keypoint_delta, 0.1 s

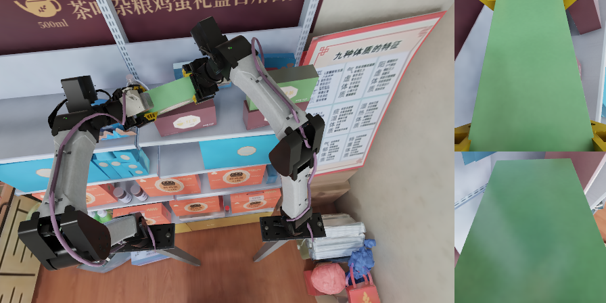R -117 545 511, -57 77 29, 36 55 -75, 55. L -239 552 456, 64 44 63, 37 55 -75, 56. Camera 1093, -2 88 47, 100 2 0

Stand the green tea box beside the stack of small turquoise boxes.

R500500500515522469485477531 L500500500488481525512518475
